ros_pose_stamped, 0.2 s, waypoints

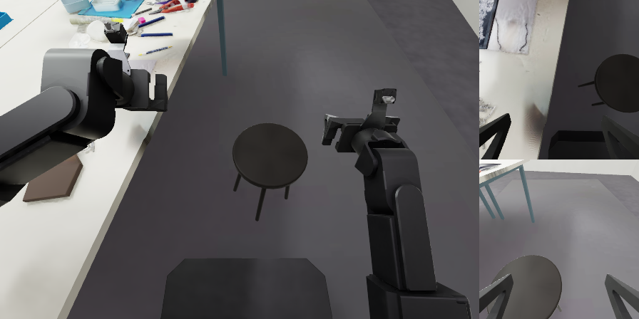R 552 -231 44, 93 0 -37, 0 -100 0, 99. L 556 234 103, 57 1 -82, 0 -100 -1, 99. Base. Camera 217 25 431, 50 0 -86, 0 -100 0
right_pose: {position: {x: 0.5519, y: -0.2314, z: 0.0442}, orientation: {x: -0.828, y: 0.001, z: -0.561, w: 0.001}}
right_gripper: {position: 0.0990}
left_pose: {position: {x: 0.5562, y: 0.2337, z: 0.1031}, orientation: {x: -0.955, y: 0.004, z: -0.296, w: 0.006}}
left_gripper: {position: 0.0994}
base: {forward: 0.0000, left: 0.0000, turn_left: 0.000}

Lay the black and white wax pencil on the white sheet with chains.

left_pose: {position: {x: 0.5564, y: 0.2337, z: 0.1032}, orientation: {x: -0.955, y: 0.004, z: -0.297, w: 0.006}}
base: {forward: 0.0097, left: 0.0026, turn_left: -0.009}
